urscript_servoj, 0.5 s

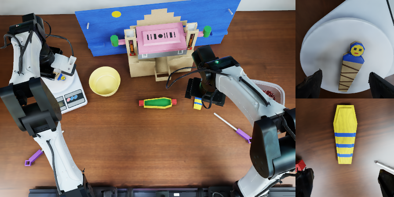R joints 17 106 76 -58 2 34, 333 -147 73, 5 -2 -100, -26 -97 1, 76. L joints 16 136 122 -74 -4 117, 447 397 71, 0 7 -100, -99 16 1, 64. Camera 29 38 895, 35 1 -94, -1 -100 -1
servoj([0.3054, 1.8449, 1.3181, -1.0062, 0.0364, 0.5912]) # right
rq_move(51) # right
servoj([0.2794, 2.3715, 2.1245, -1.2924, -0.0670, 2.0484]) # left
rq_move(82) # left

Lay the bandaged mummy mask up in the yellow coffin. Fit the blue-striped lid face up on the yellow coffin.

servoj([0.3019, 1.9166, 1.2142, -0.8292, 0.0370, 0.5965]) # right
servoj([0.2747, 2.3780, 2.0891, -1.2510, -0.0674, 2.0438]) # left
rq_move(83) # left
